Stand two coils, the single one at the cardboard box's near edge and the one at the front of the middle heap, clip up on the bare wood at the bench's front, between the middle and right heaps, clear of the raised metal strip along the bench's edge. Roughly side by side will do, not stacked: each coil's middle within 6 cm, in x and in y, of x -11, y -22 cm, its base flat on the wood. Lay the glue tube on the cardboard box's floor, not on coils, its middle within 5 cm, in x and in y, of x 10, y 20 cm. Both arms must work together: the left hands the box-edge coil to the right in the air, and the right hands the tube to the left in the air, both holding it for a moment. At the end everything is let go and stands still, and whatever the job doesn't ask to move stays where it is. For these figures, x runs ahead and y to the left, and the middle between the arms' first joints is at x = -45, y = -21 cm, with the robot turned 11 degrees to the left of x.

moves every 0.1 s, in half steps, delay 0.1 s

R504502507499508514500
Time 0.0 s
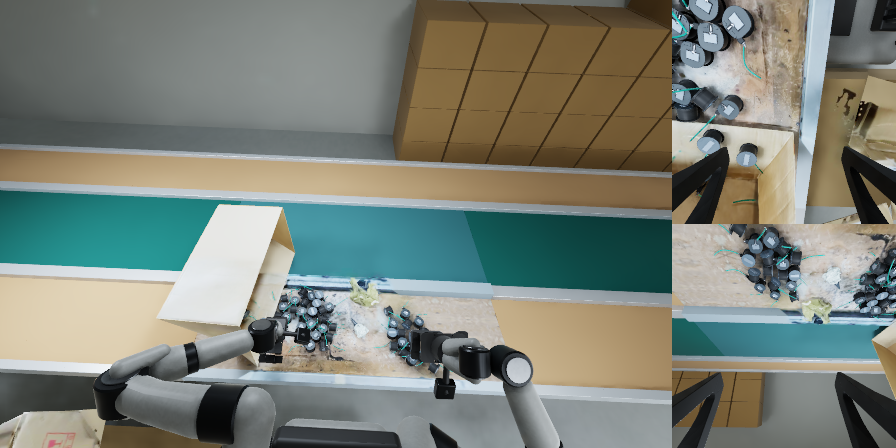C548 R567703338502582557400501502089e606700252 L458753350499600502498502400089e404666296

R509506511497516530500
R515508514497522537500
R515510514497522537500
R513512513496522535500
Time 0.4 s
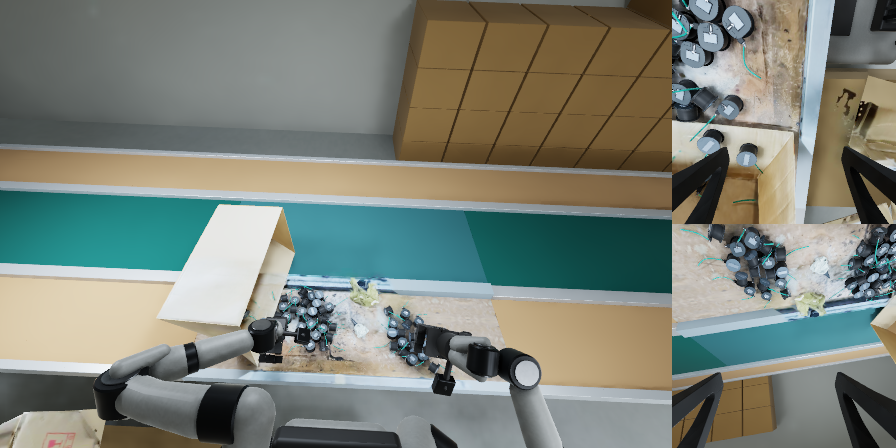C548 R568703341490582557403479513089e604703249 L458753350499600502498502400089e404666296

R514510512496522535500
R515510514496522535500
R515512514497522537500
R515512517497520537500
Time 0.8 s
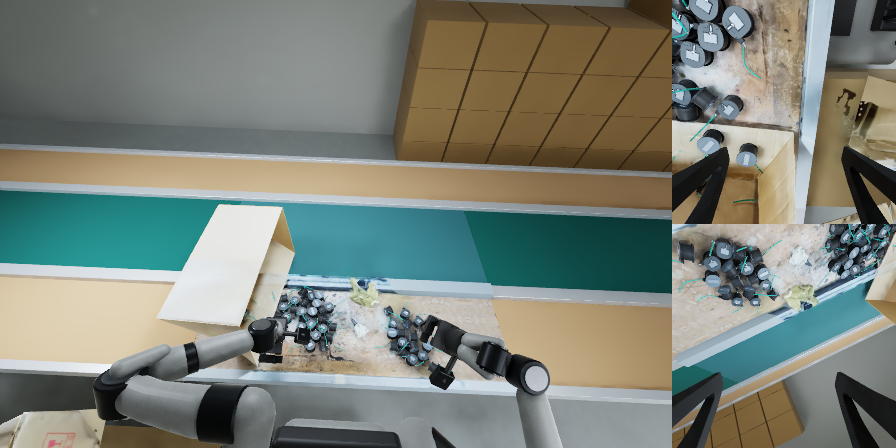C548 R570704344478579558414457527089e602707246 L458753350499600502498502400089e404666296

R516512518497520537500e485536495
R516510518497520537500e483540499
R514502519501520537500
R512504521500518535500
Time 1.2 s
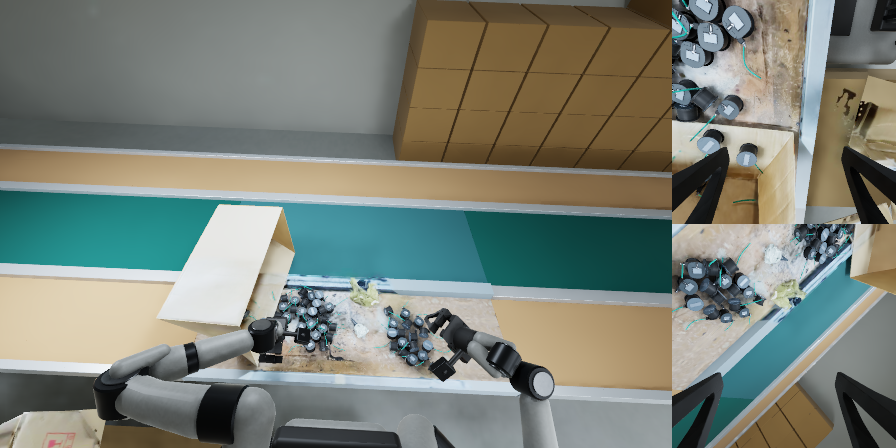C548 R574706348466572561434436539089e599713244 L458753350499600502498502400089e404666296

R512510521498518536500
R515508521498518536500e482532497
R516512523499520538500e478536499
R516508526501520537500
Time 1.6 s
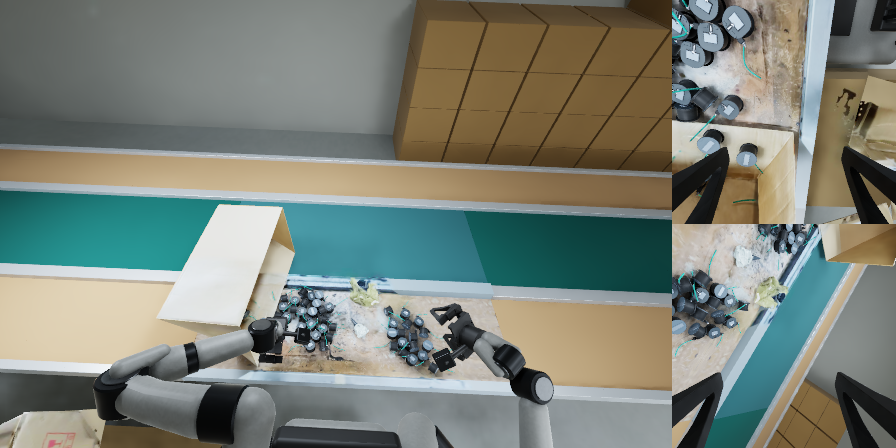C548 R577708352457562565459422547089e597717244 L458753350499600502498502400089e404666296

R509508527498516536500
R509514527497516537500
R512512528499516538500e484526505
R513514529499518538500e483530506
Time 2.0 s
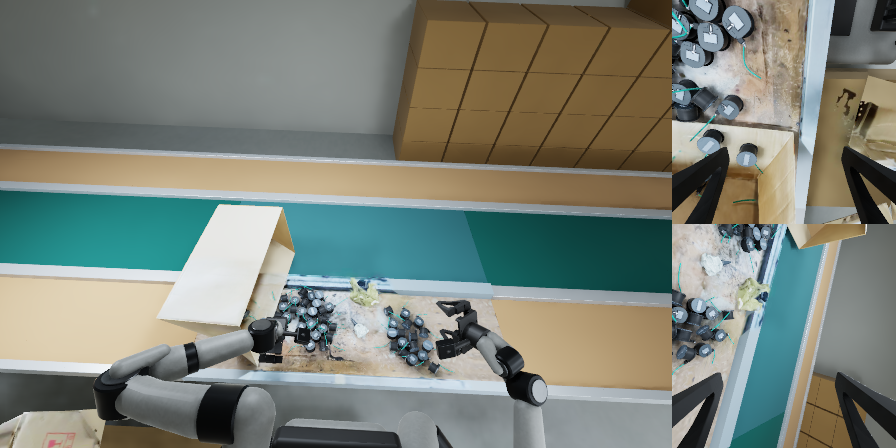C548 R578710358449550570485415550089e594721244 L458753350499600502498502400089e404666296

R514512531499518538500
R508516533497516537500
R506520534495516538500
R506522536495516538500
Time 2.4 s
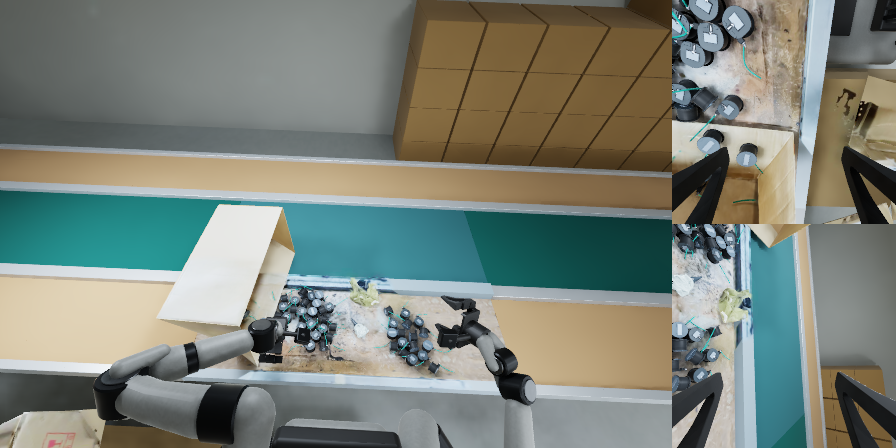C548 R580713365447538576514416552089e592725245 L458753350499600502498502400089e404666296

R501524537493514539500
R498526539493514539500
R496526540493516539500
R487534541490514537500
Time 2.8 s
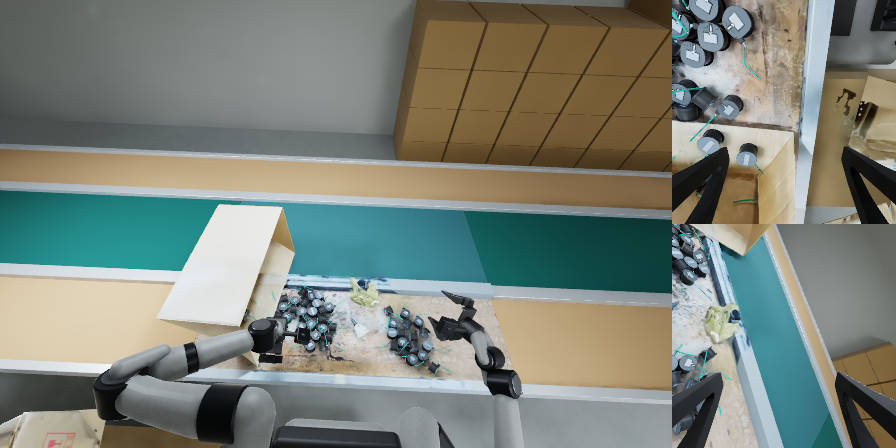C548 R580719373447527580542426552089e592727248 L458753350499600502498502400089e404666296

R480538545487512536500
R473542544484512535500
R470544544483512534500
R479526527490506522500
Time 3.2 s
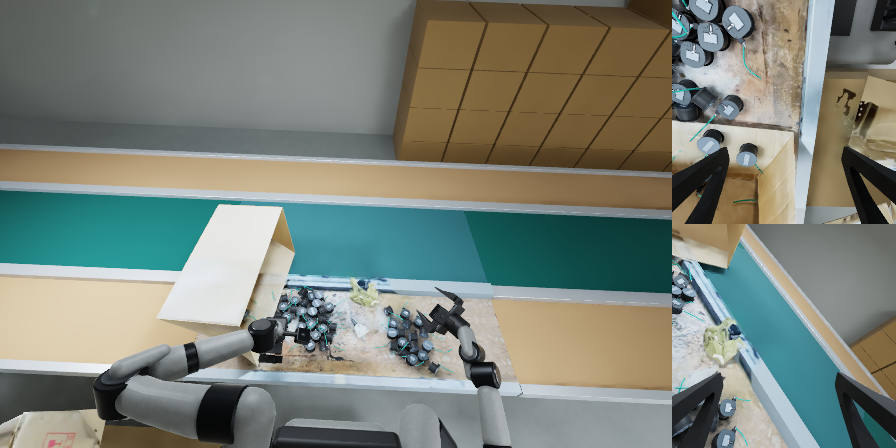C548 R575728382448523583563445555089e592729252 L458753350499600502498502400089e404666296

R477526523489504516500
R470540528484508519500
R460546527482504520500
R460542522483504518500
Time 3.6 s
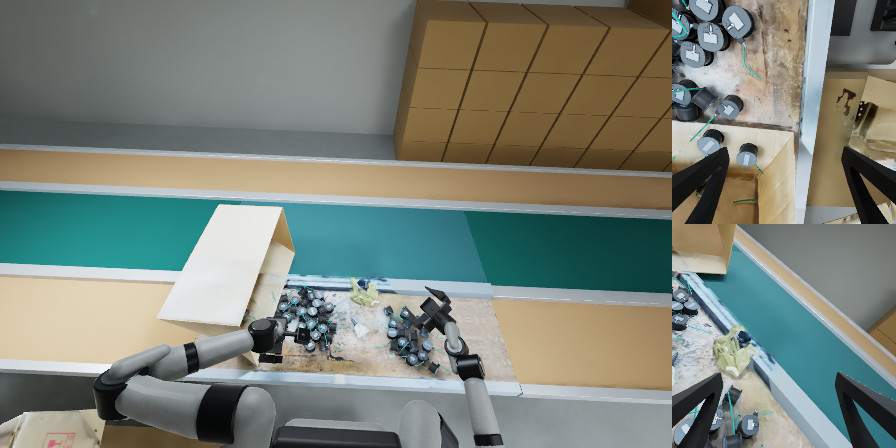C548 R568736387448525582571459557089e593730257 L458753350499600502498502400089e404666296

R458542523482506516500
R451550520480504517500
R471530513487502510500
R474532507486502504500
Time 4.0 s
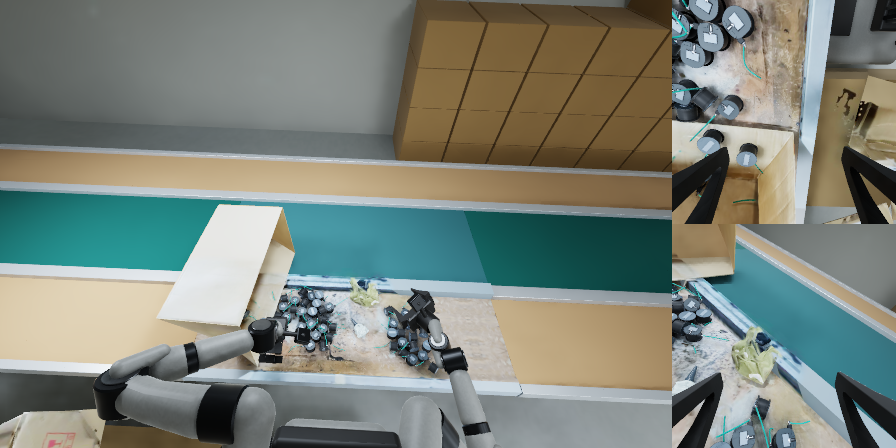C548 R559744390447530580576474560089e592731263 L458753350499600502498502400089e404666296

R460546503480504502500
R446556500477502505500
R466534502485500502500e505494520
R469528500487500501500e508490521
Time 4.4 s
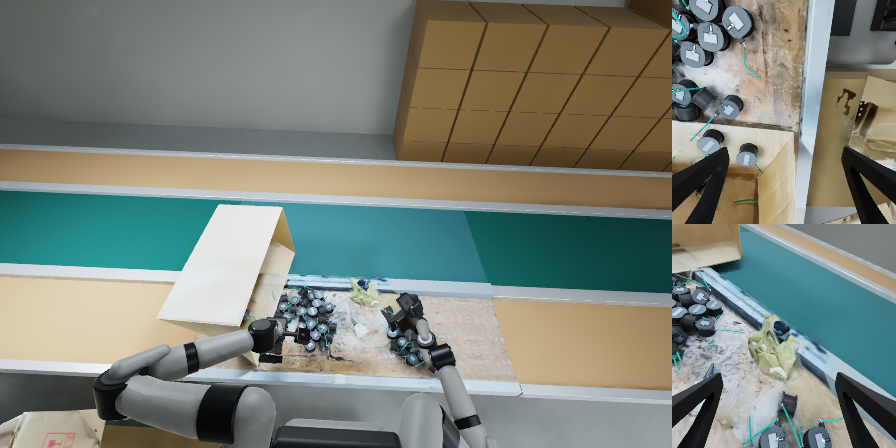C548 R552753391448538577577483561089e591732267 L458753350499600502498502400089e404666296

R464546494481502500500
R448562484476500503500
R470542490484500500500
R477534488485500495500
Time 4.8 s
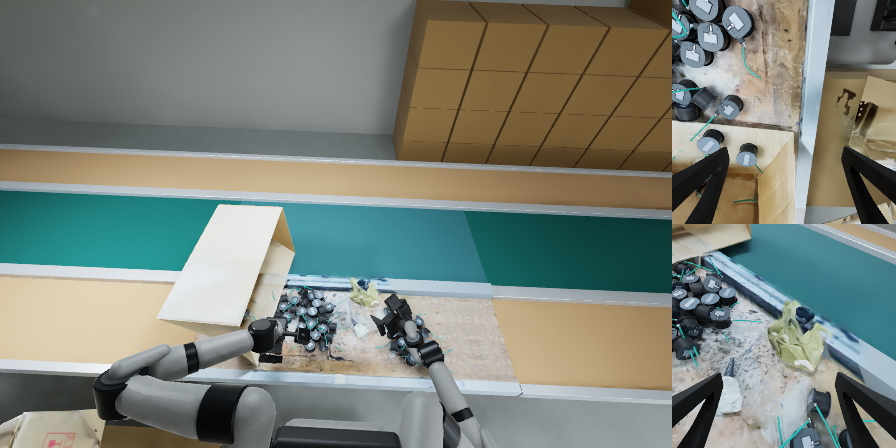C548 R544762389448548571577492563089e591731270 L458753350499600502498502400089e404666296

R469548479480500491500
R456554470479498492500
R471538480485498495500
R482528485488498496500
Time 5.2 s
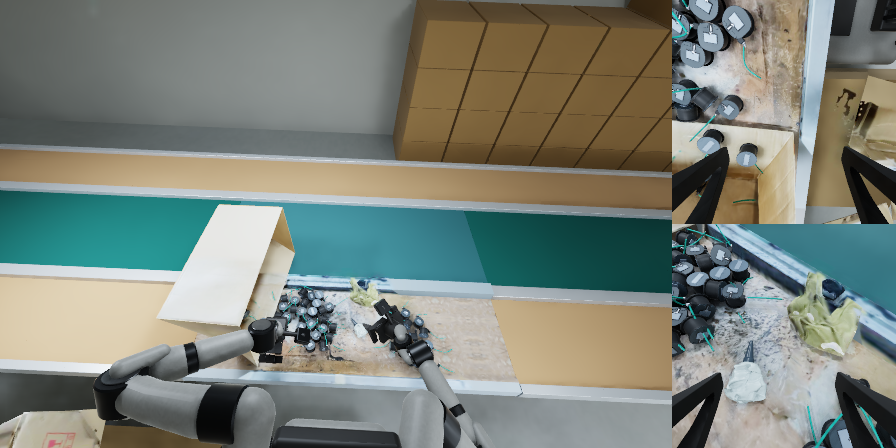C548 R538771385450559564577495564089e590732273 L458753350499600502498502400089e404666296

R483530484487500494500
R481532481487500494500
R486524485491500496500e503494512
R491520489493500497500e506492510
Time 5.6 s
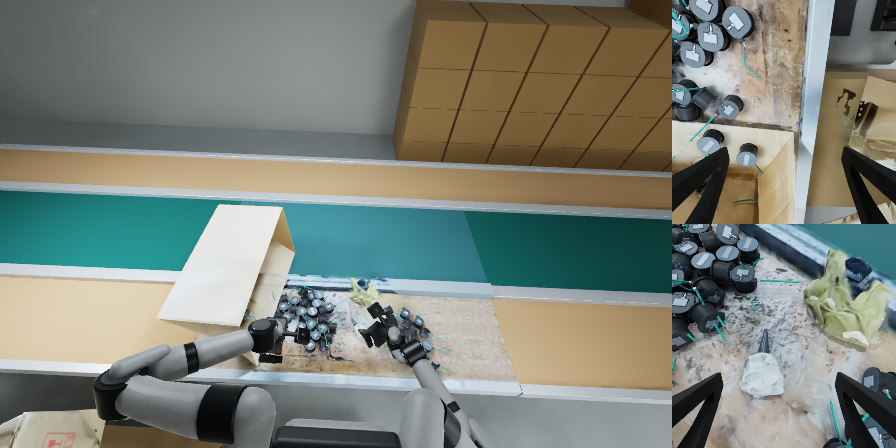C548 R535776382453565560577497564089e589732275 L458753350499600502498502400089e404666296

R489516490493498497500
R493518488493498497500
R494514490495500499500
R495514491495500499500
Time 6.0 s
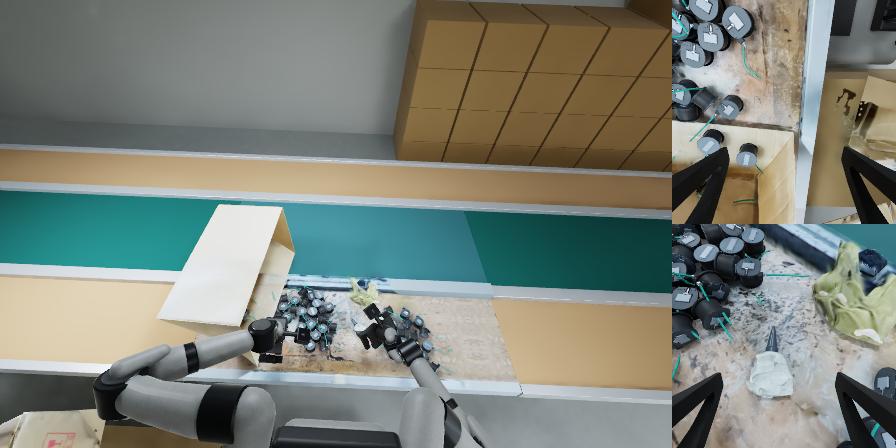C548 R533777381453567557576498565089e589731276 L458753350499600502498502400089e404666296

R494516490495500499500
R494516490493500497500
R495512491
R497506495
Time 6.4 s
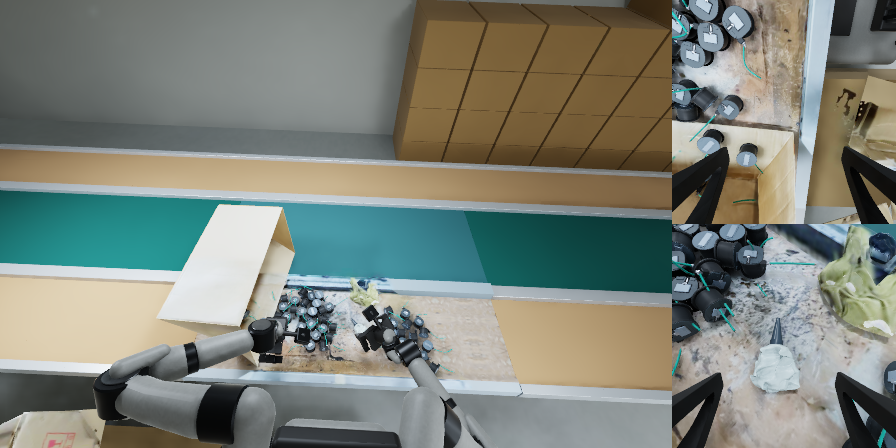C548 R532780379454570555576499565089e589731277 L458753350499600502498502400089e404666296

R499506498
R499506498
R498506497
R498504497
R498504497
R501504497
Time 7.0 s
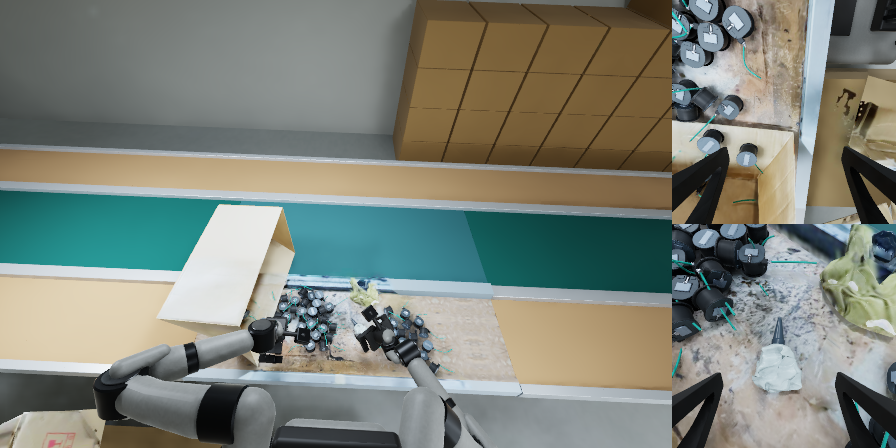C548 R532780379454570555576499565089e589731277 L458753350499600502498502400089e404666296

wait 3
R500506500500500500486
R498510501500500500486
R496510500500500500494
R492504502
R495504503
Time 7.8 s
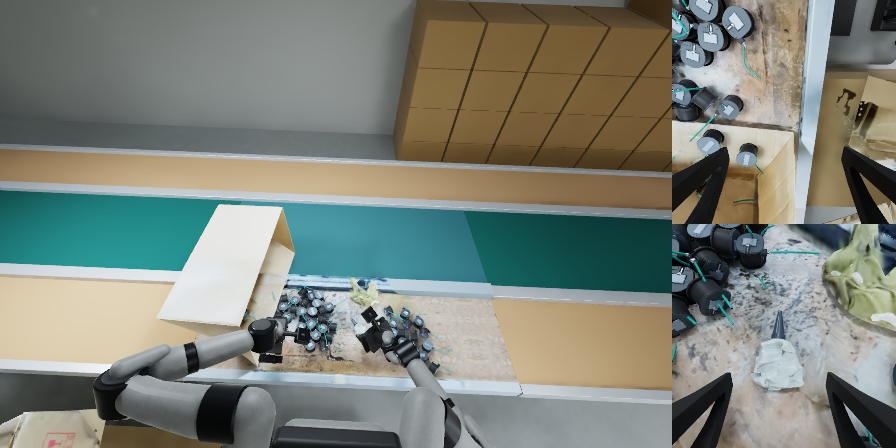C548 R532783379455571554576499565075e588732277 L458753350499600502498502400089e404666296

R495506503
R495508503
R493506504
R496504505501502502500
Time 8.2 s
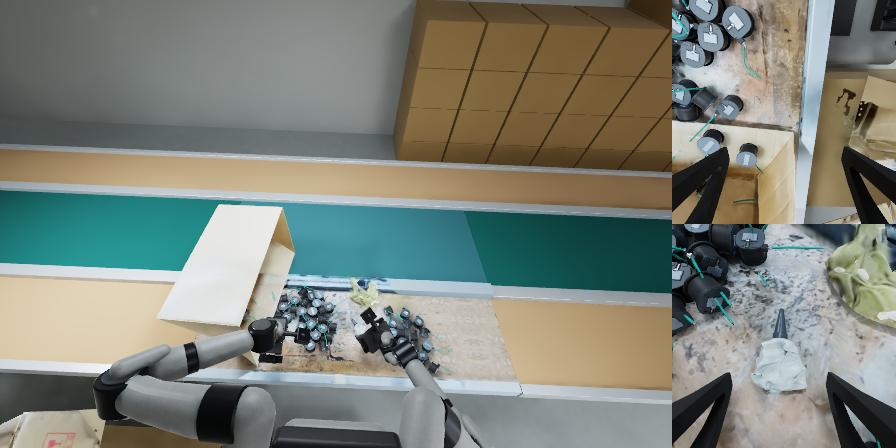C548 R532785379455571554577499564075e587733277 L458753350499600502498502400089e404666296

R494504506
R496506505
R495506503
R495504503
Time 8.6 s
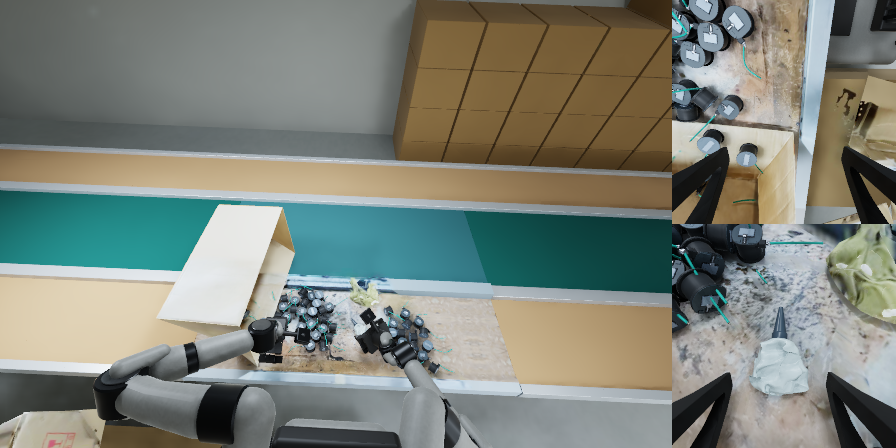C548 R531786380456571555577499564075e586733277 L458753350499600502498502400089e404666296

R495506503
R497508502
R495506503
R495504503
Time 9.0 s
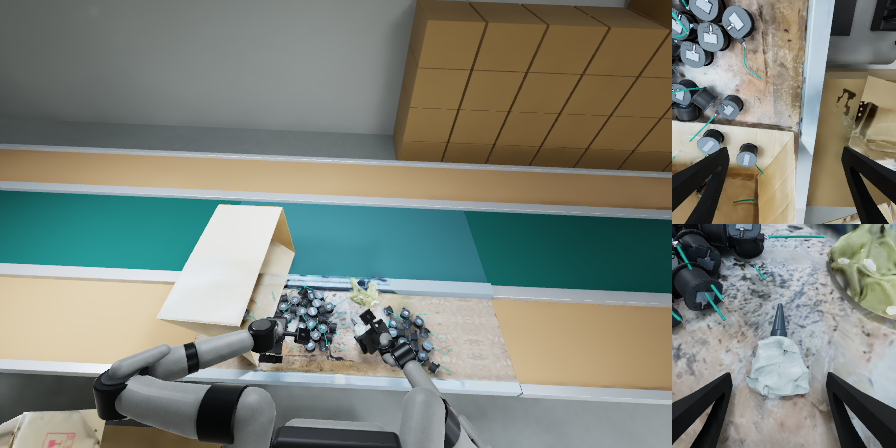C548 R531788380456571555577499564075e586734277 L458753350499600502498502400089e404666296

R495506503
R497506502
R496504500
R497504502
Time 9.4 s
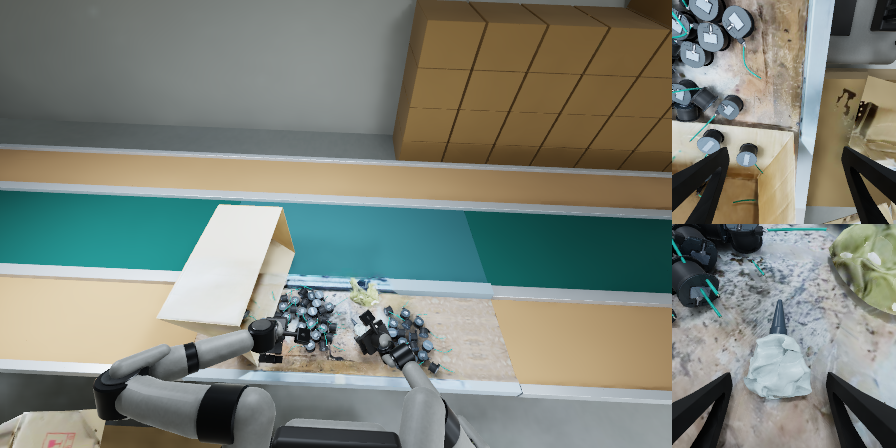C548 R531790380456571555577499563075e585734277 L458753350499600502498502400089e404666296

R496508500
R496510500
R500500500
R500500500
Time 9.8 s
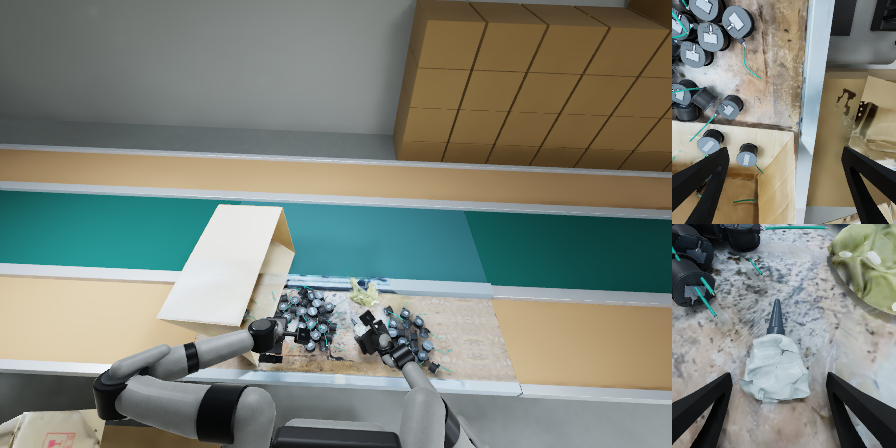C548 R531791381456570556577498563075e585734277 L458753350499600502498502400089e404666296

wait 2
R497498502500500500495
R494496506500500500495
R494496506500500500490
R496496505500500500490
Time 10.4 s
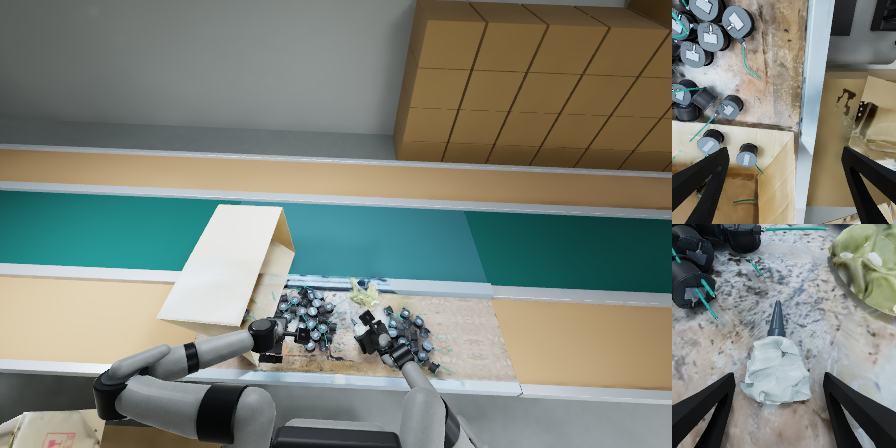C548 R531791381456571556577499563067e584734278 L458753350499600502498502400089e404666296

R498496501500500500490
R498498501500500500490
R498496501500500500490
R498496501501498502490
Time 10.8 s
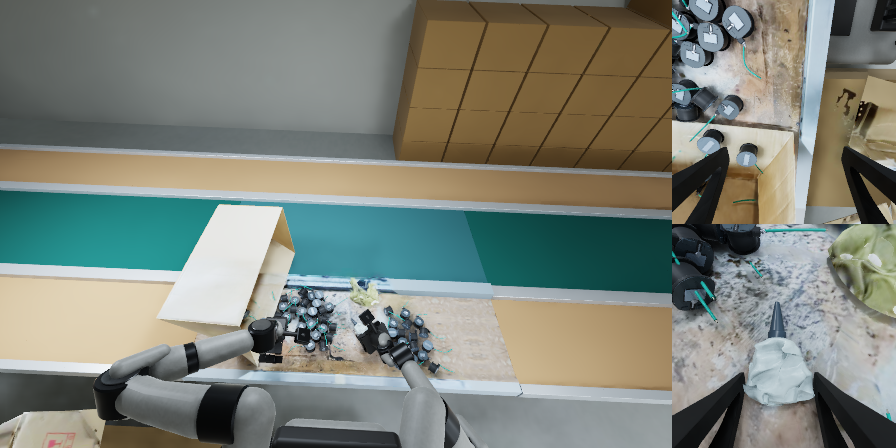C548 R531791381456571555578499563053e584735278 L458753350499600502498502400089e404666296

R498496501501498502490
R498498501500500500490
R497496502500500500495
R499498503502500499495
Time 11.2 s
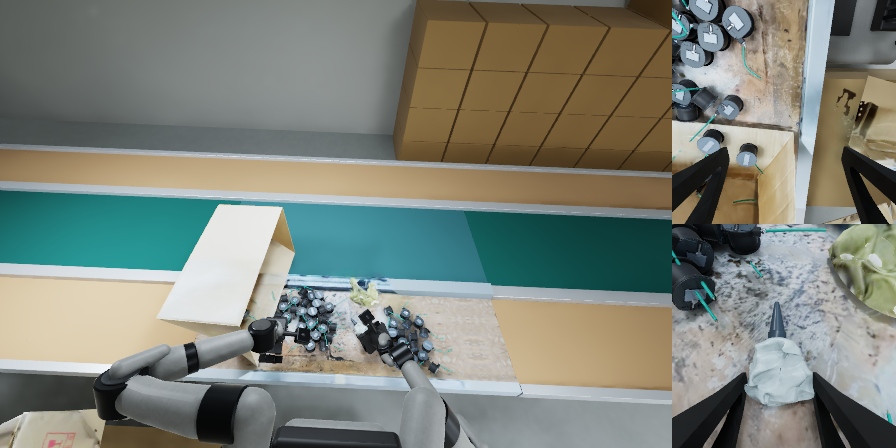C548 R531790381456571555577499563051e584735278 L458753350499600502498502400089e404666296

R500500500500500500495
R499500498500500500505
hold
R500470500 L513500502503496489477
R499442498 L526502505505490481477
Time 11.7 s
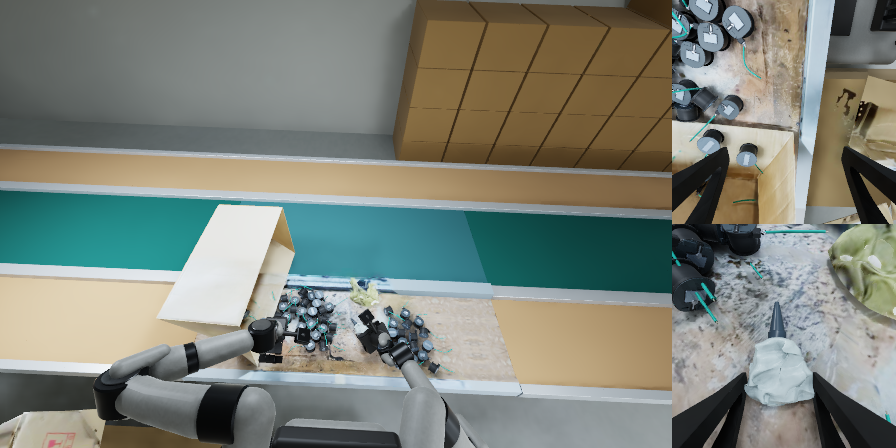C548 R530789381456571555577499564051e585734278 L459753350501600502499502400077e404666295

R497448502 L517504501503494486489
R502458503502494499500 L521506496502494485500e500492496
R492456491500484500500 L528502504505490478500e500488493
R485454490503472501500 L527500510507488477500
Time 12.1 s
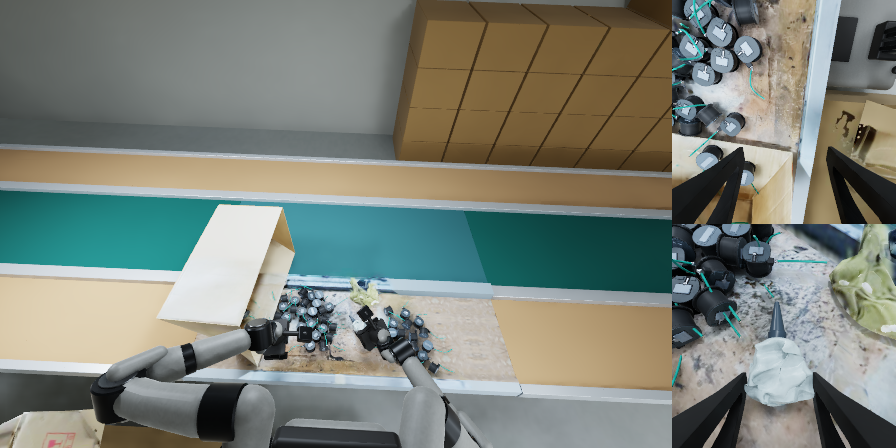C548 R528780379453571552574499568051e588731280 L465754350515599505506504400065e403667294

R486468492502464499500 L528498511509488476500
R489482490499462498500 L527502507507488477500
R493486492499464498500 L531506500504488476500
R494484494502464499500 L533502504506488475500e501492495
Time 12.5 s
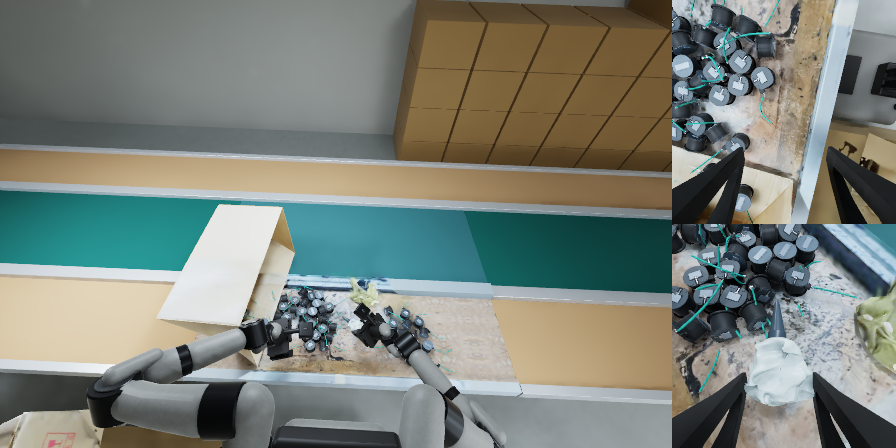C548 R524774377440570538553500585051e594723284 L470754352530594512516508402065e402666293

R489484490502464499500 L533502504508488474500e502490496
R488486488501464497500 L525500511509488476500
R487484489501464497500 L529496513509488476500
R489482493502464499500 L525504506504486476500
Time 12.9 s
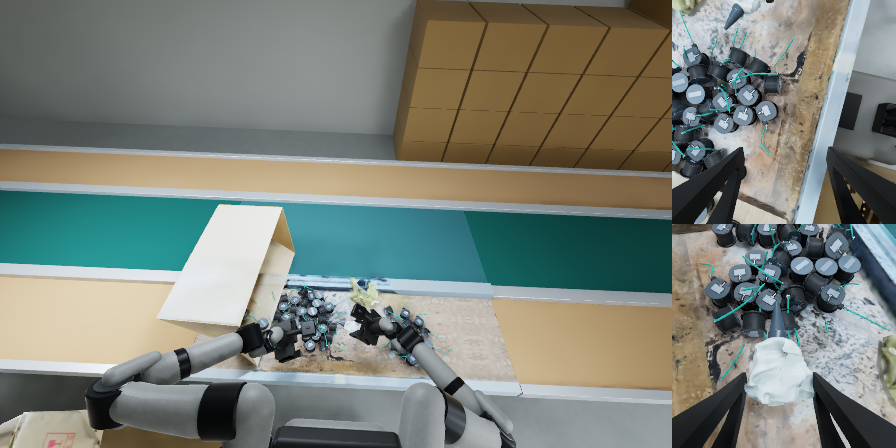C548 R520771374432570521529499596051e596717288 L478754353546586520524509403065e402667292

R488482491502464499500 L526504508504486476500
R488484491501464497500 L527504510506488475500
R484484489502464499500 L526504508506488475500
R483480491503464501500 L525504506506486475500e504510507
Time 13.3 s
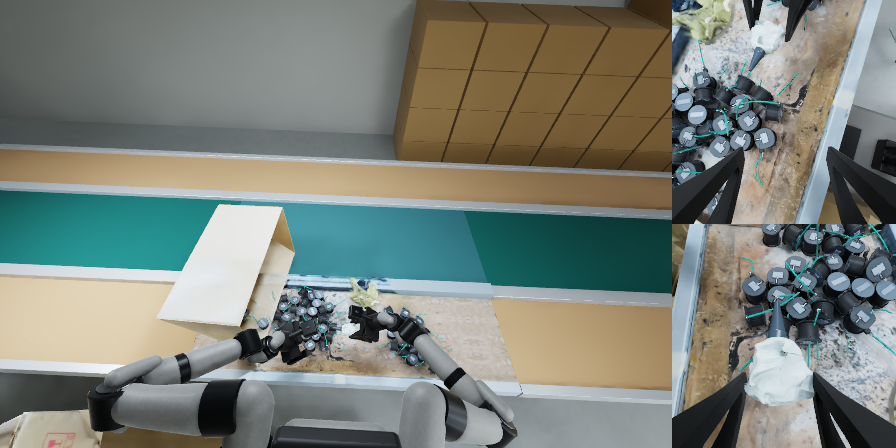C548 R518768372430571503503499600051e596714293 L485754354560576527533508406065e401670292

R480482491500462500500 L526504508507486477500e505510509
R481482493500462500500 L528502508505488478500
R481480493501464502500 L535494512508488474500
R480482491500464500500 L531506505506488475500
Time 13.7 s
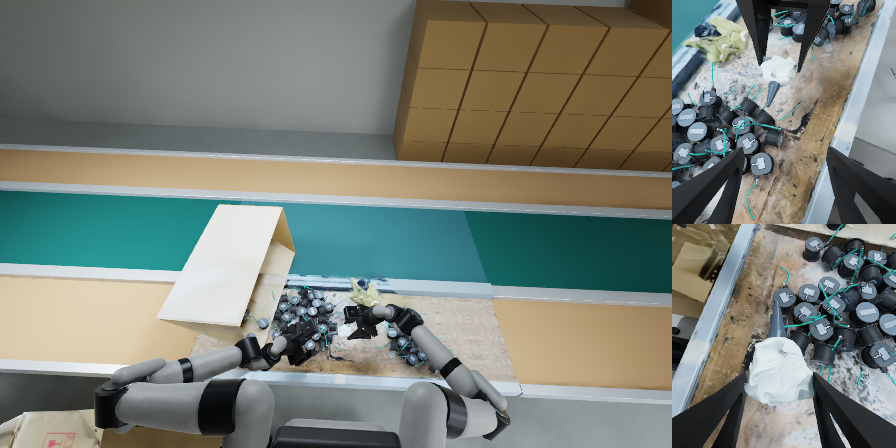C548 R514765369431571483475499597051e593713299 L490754355569563537543506410065e402674293

R481484488502464499500 L529508506504488476500
R479480489503462501500 L529506506504488476500
R480480491500462500500 L530502507506486475500
R489490497500480500500 L532512514502492485500
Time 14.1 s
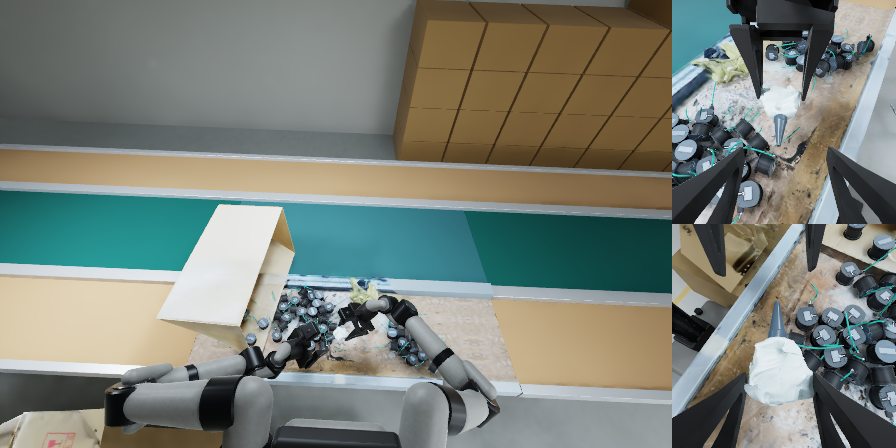C548 R511762366439571465450500587051e589712304 L496754356575549545551501414065e403681295

R492494502 L532520518
Re506472510 L530516522
Re508466514 L517510513
R506494506 L512510512
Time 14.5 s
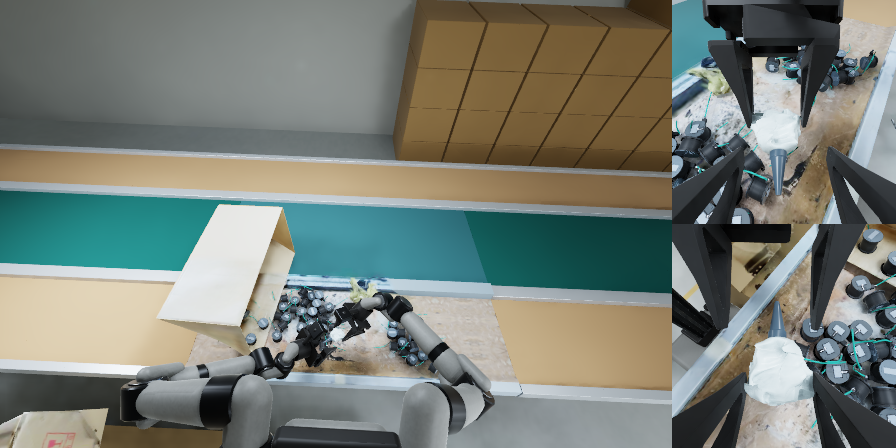C548 R508762364440571462447500585051e587711307 L503757359576546545551499414065e405688298

R505494509 L510512513
L512512512
Re503476510 L512510509
Re505474511 L506508510
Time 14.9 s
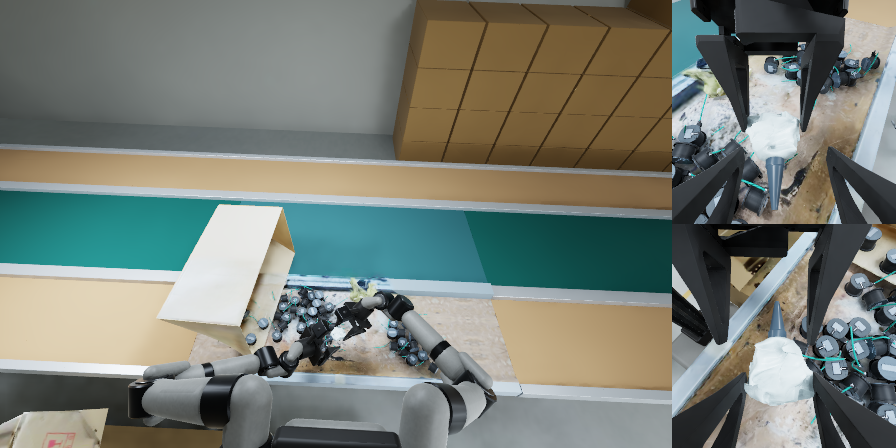C548 R508761365439571464448499585051e588708308 L505759360576547545551499414065e406691300

R504498502 L506506510
L505508509
L506508510
L504508507
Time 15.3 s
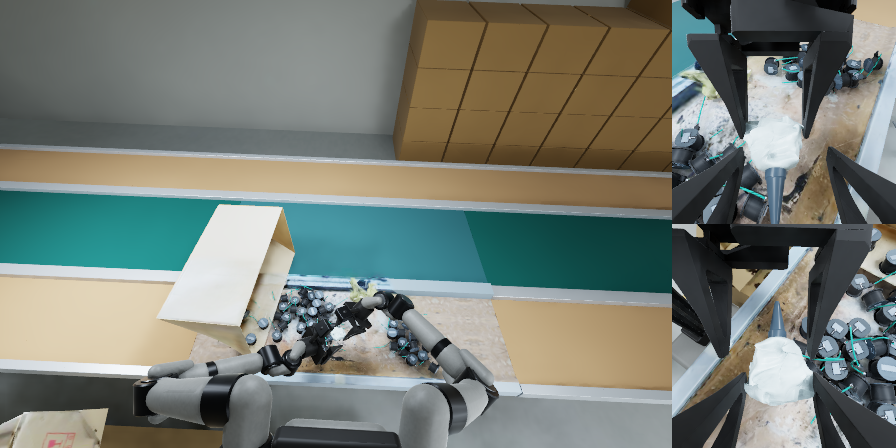C548 R509761366439571464448499585051e588706309 L506760362576547545551499414065e407693301

Re501482509 L501504506
Re500484507 L499502505
L498502504
L496502505
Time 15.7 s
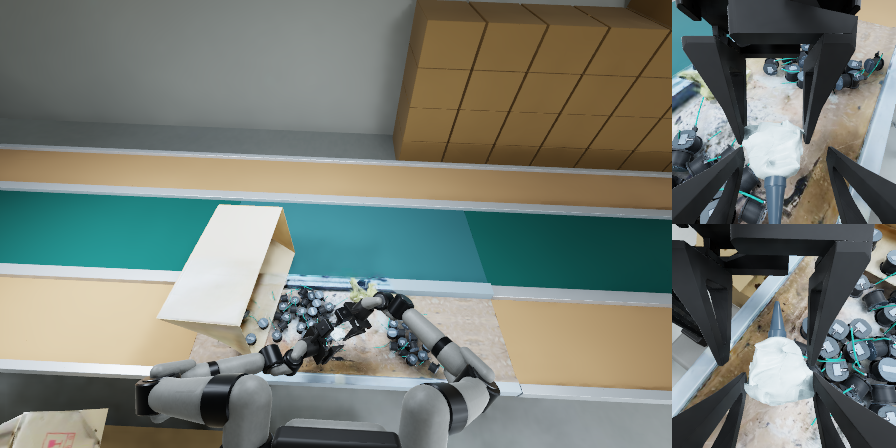C548 R509761365440571463448499585051e589704309 L507760362576546545551499414065e407694301

L496502505
L498502504
hold
hold
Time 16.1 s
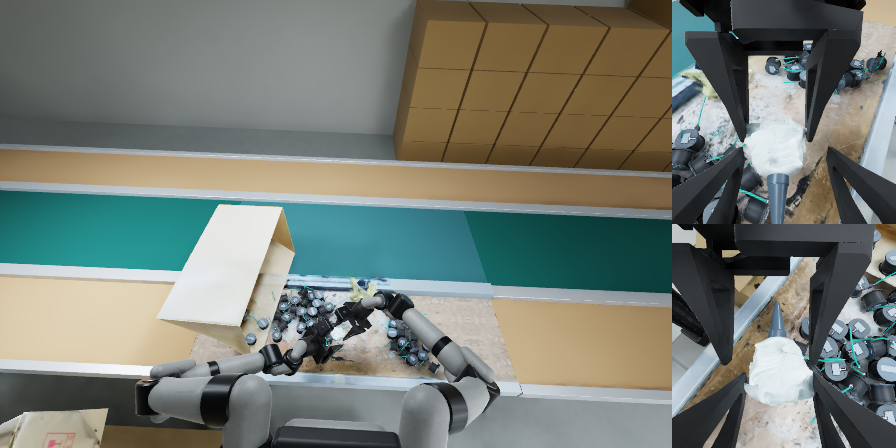C548 R509761366439571464448499585051e589704309 L507760362576547546552500414065e407694301

hold
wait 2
L500500500500500500495
L500500500500500500495
L500500500500500500490
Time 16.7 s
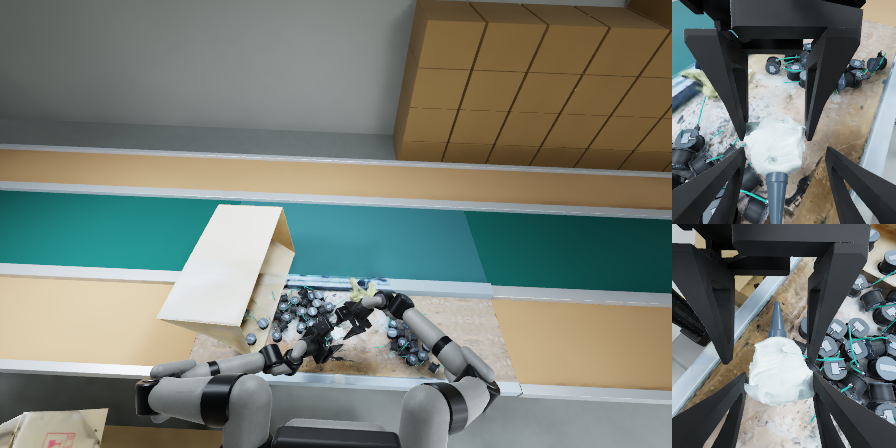C548 R509761366439571464448499585051e589704309 L507760362576547546552500414060e407694301

L500500500500500500490
L501500497500500500490
L504500495500500500490
L502500496500500500490
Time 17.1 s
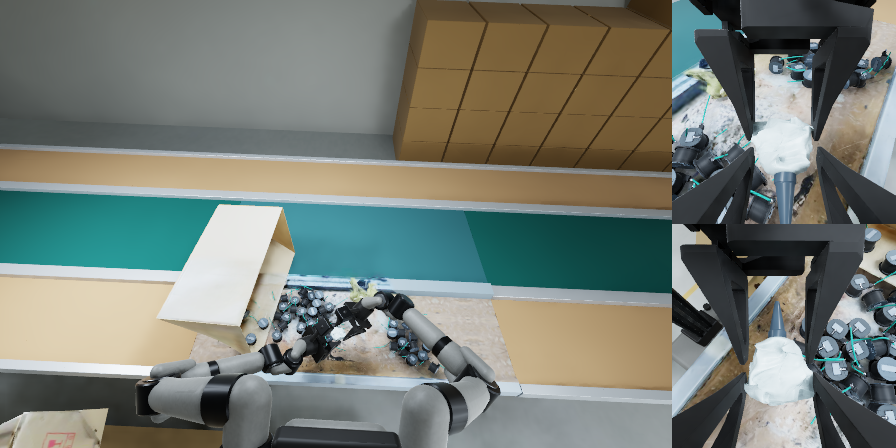C548 R509761365440571464448499585051e589704309 L506760364574547547553501415044e407694301

L504500495499502498490
L504500495499502498495
L504500495499502498490
L504500495500502500495
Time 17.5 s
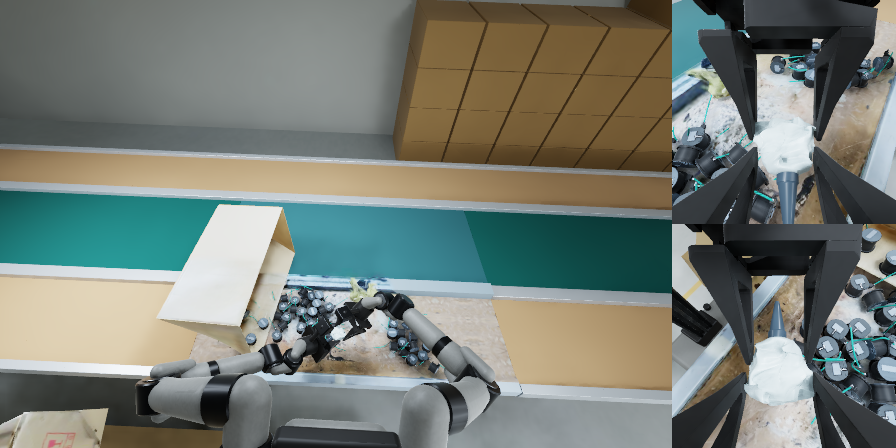C548 R509761365439571464448499585051e589704309 L506760364574547547553501415043e407694301

L504502495500502500495
L504500495499502498495
L502500496499502498505
L502500496
L502500496
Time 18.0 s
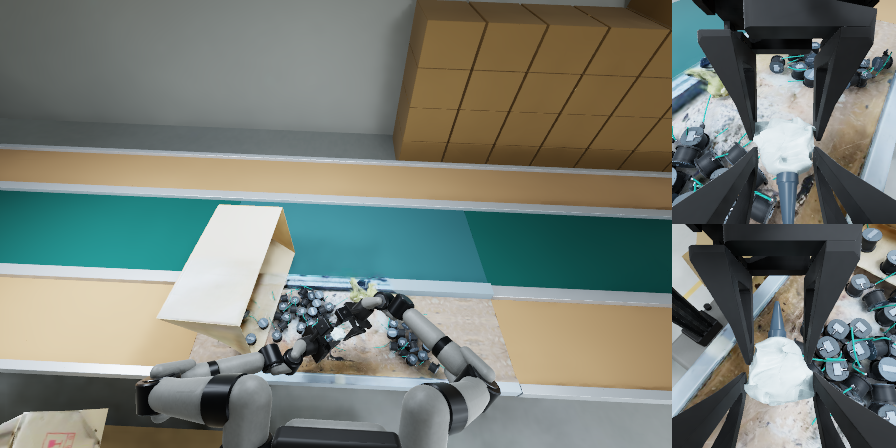C548 R509761365440571463448499585051e589704309 L506761363575547547553501415043e407694301

hold
hold
R500502500500500500514
R500500500500500500510
R501502502500500500506
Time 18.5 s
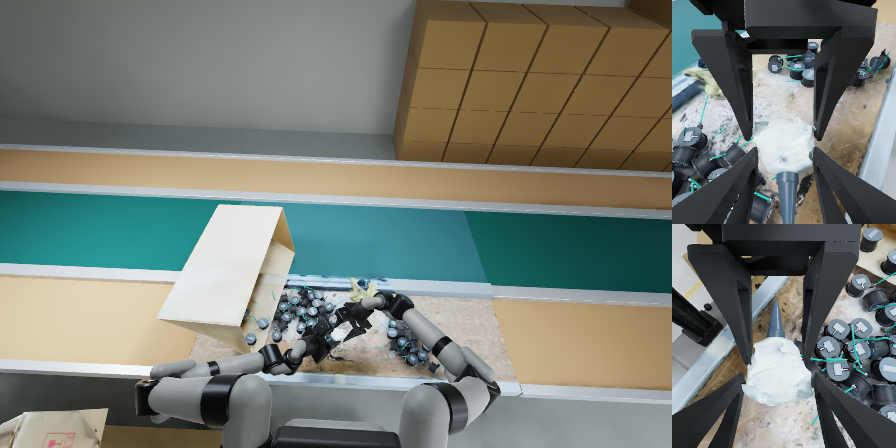C548 R509761365440571463448499585061e589704309 L506761362576547546552499415043e407694301

R500500500 L498498504
L498498504
L498498504
L476482496
L452464487
L459470490
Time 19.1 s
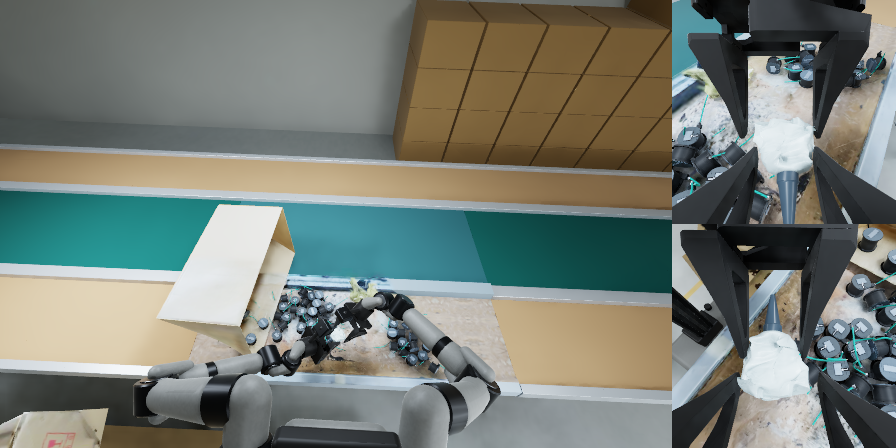C548 R509761365440571463448499585061e589704309 L503757360576546545552499414043e406691300

R504496502499500503500 L463486516502482503500
R510494505496500505500 L468492531503470501500
R514488508494500509500e499490505 L466496540502462499500
R515486505493498511500e500488507 L462504546502460499500
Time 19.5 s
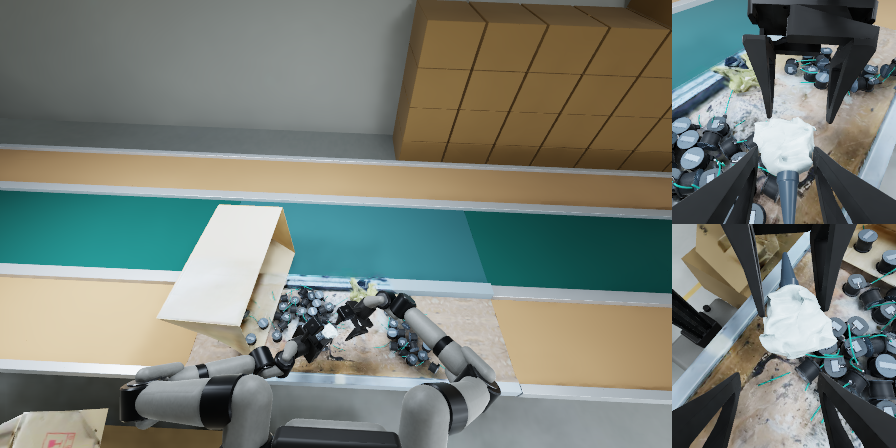C548 R511760367437568463449499586061e589704310 L496756364567547558565500424043e404690297

R515482505495498510500 L465502554504460500500
R514484503493498511500 L467500557504458500500
R510492501494498506500 L467516541499458498500e543744362
R503498501 L455536530496452498500e589750353
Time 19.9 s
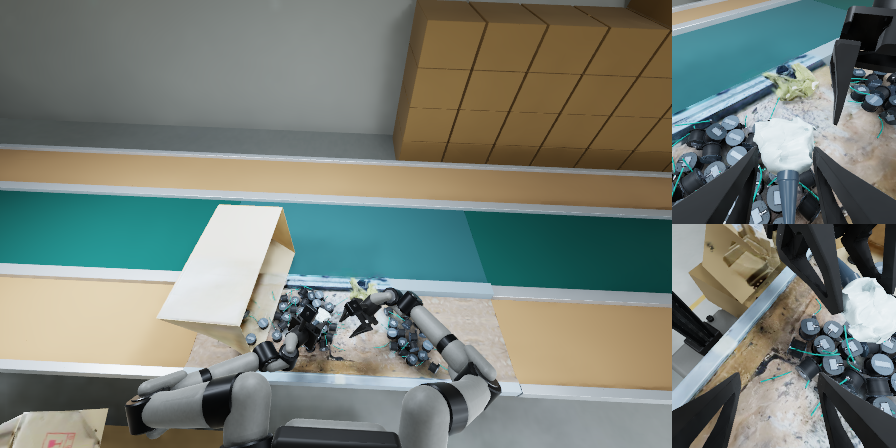C548 R515758368433563460449499586061e589702310 L493752377554542573580502440043e409708289

R494500494 L436542537495442499500e629726361
R494500494e498482508 L433538540493440497500e651676394
R497500495e498478508 L457528538495450491500e647616441
R499496498 L468508547501458495500
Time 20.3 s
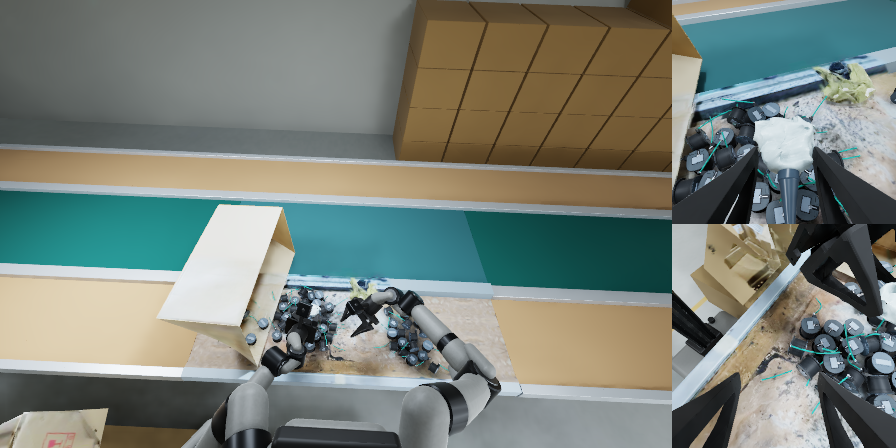C548 R514758367434562459447501585061e588701311 L484758384525543587596501472043e430741273

R498496501 L459504555503458498500
L460508550502458499500
L454512547499458498500e627528509
L451514546499458498500
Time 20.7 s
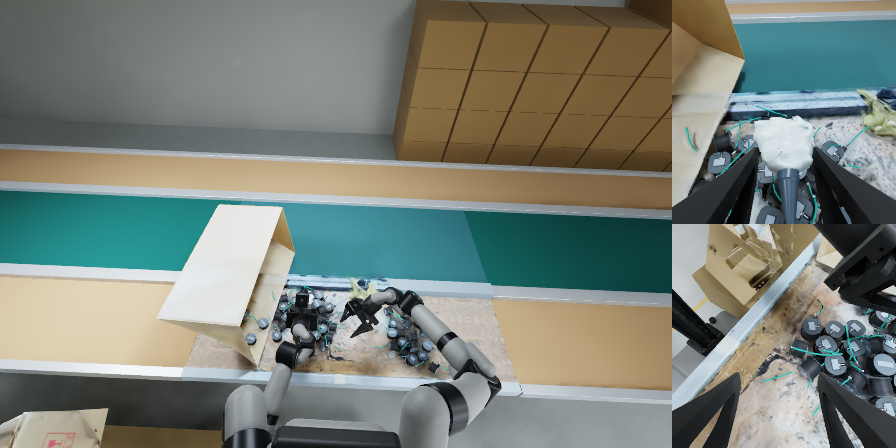C548 R514757368433562459448500585061e588700311 L476758395500540592600501500043e452750273

Re500482507 L445516545498472497500
R501504497e498480508 L441516545496484498500
L431510549496488500500e538496540
L467502534e547496528
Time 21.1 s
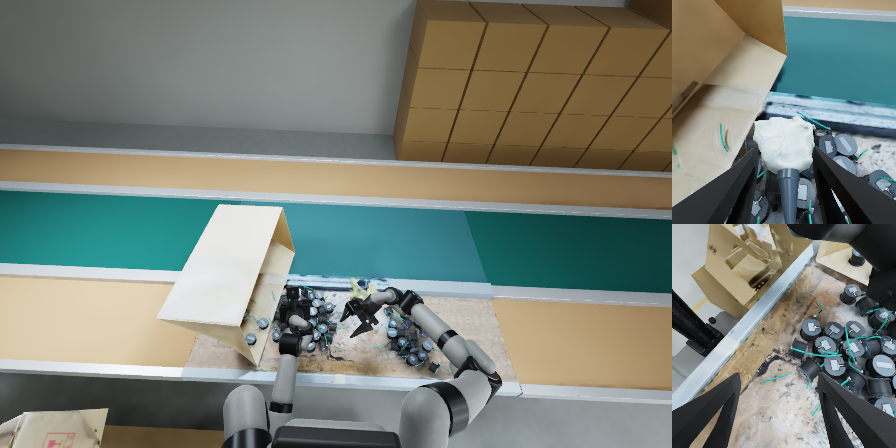C548 R514757368433562459447500585061e588698312 L465761403487542590599500514043e464750278

L464508529496494498500
L446520535493492500500
L427520542491488501500
L460504531497494499500e528490535
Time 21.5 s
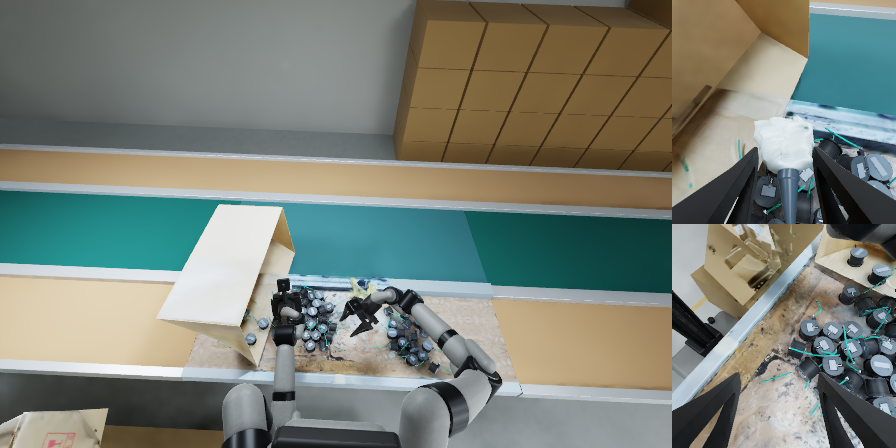C548 R514757368433562459447499585061e588698312 L455764409482546587598500520043e469749285

L463504532497496499500e533488536
Re499484505 L451516534493492497500
Re497484507 L437518536493490500500
R502496503 L458502530497494499500
